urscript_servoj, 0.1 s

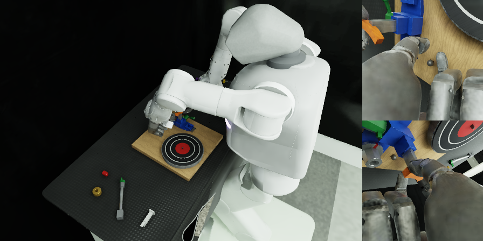R joints 118 -5 -82 102 -18 -55 9, 428 -48 117, 4 49 -87, -100 4 -3, 9, tips -38 -88 191, -36 -102 191, -21 -77 97, -3 -80 91, 17 -87 79. L joints 103 -9 -59 69 4 2 -15, 451 48 74, -41 -55 -73, 60 43 -67, 20, tips -42 86 193, -40 111 192, -20 80 101, 0 82 92, 19 85 84. Camera -75 837 1086, 35 -61 -71, -86 -51 1
servoj([2.0543, -0.0829, -1.4296, 1.7819, -0.3056, -0.9676, 0.1619]) # right
rq_move(231) # right
set_thumb([-0.038, -0.088, 0.191]) # right
set_index([-0.036, -0.102, 0.191]) # right
set_middle([-0.021, -0.077, 0.097]) # right
set_ring([-0.003, -0.080, 0.091]) # right
set_little([0.017, -0.087, 0.079]) # right
servoj([1.7962, -0.1577, -1.0277, 1.2086, 0.0729, 0.0265, -0.2561]) # left
rq_move(204) # left
set_thumb([-0.042, 0.086, 0.193]) # left
set_index([-0.040, 0.111, 0.192]) # left
set_middle([-0.020, 0.080, 0.101]) # left
set_ring([0.000, 0.082, 0.092]) # left
set_little([0.019, 0.085, 0.084]) # left

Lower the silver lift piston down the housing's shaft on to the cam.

servoj([2.0447, -0.1041, -1.4129, 1.7757, -0.3554, -0.9613, 0.1277]) # right
rq_move(255) # right
rq_move(196) # left
